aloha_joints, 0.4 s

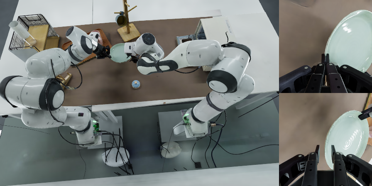R joints 34 -1 13 -132 0 159 -85, 411 47 144, 30 34 -89, 65 61 45, 27. L joints -13 -13 -12 -142 -42 136 -8, 453 196 127, 9 -48 -87, 31 -82 48, 3. Camera -229 14 1065, 37 -2 -93, -8 -100 -2
[-0.223, -0.233, -0.207, -2.478, -0.737, 2.378, -0.146, 0.03, 0.592, -0.013, 0.230, -2.307, 0.000, 2.774, -1.486, 0.31]

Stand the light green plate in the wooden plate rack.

[-0.185, -0.361, -0.159, -2.477, -0.667, 2.237, -0.177, 0.00, 0.525, -0.220, 0.275, -2.406, -0.242, 2.658, -1.074, 0.26]
